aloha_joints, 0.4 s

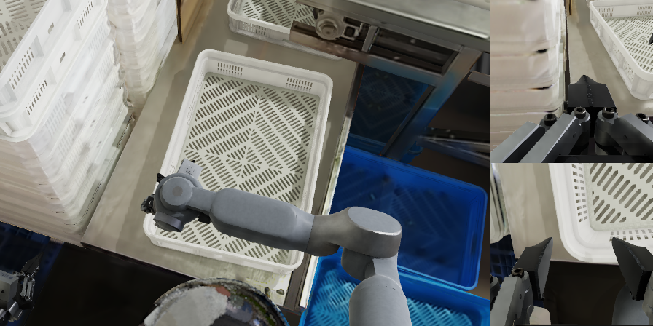R joints -10 77 -50 87 134 7 71, 447 119 144, 23 22 -95, -37 -88 -30, 54. L joints 116 -55 -53 -108 -34 -13 28, 334 359 216, 88 -36 -31, -38 -93 0, 0. Camera 1 4 1324, 44 -7 -89, -4 -100 6
[2.018, -0.955, -0.928, -1.882, -0.593, -0.227, 0.481, 0.00, -0.172, 1.351, -0.878, 1.518, 2.342, 0.115, 1.236, 0.55]

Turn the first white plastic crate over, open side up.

[2.018, -0.955, -0.928, -1.882, -0.593, -0.227, 0.481, 0.00, -0.254, 0.989, -0.789, 1.913, 2.373, 0.114, 1.041, 0.60]
